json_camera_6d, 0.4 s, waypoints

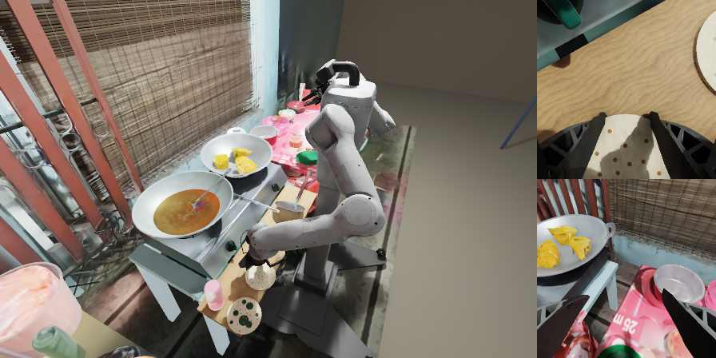R 205 -434 1381, -81 42 40, 5 -63 77, 82. L -60 343 988, -17 58 80, 85 -33 42, 51. Camera 1103, 0 -78 -62
{"right": {"position": [0.205, -0.434, 1.381], "rotation": [-0.581, -0.648, -0.493, 0.054, -0.635, 0.771], "gripper": 0.082}, "left": {"position": [-0.060, 0.343, 0.988], "rotation": [-0.504, -0.746, 0.435, 0.846, -0.326, 0.421], "gripper": 0.051}}

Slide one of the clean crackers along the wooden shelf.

{"right": {"position": [0.205, -0.434, 1.381], "rotation": [-0.581, -0.648, -0.493, 0.054, -0.635, 0.771], "gripper": 0.082}, "left": {"position": [-0.049, 0.355, 0.974], "rotation": [-0.509, -0.742, 0.436, 0.844, -0.331, 0.423], "gripper": 0.050}}
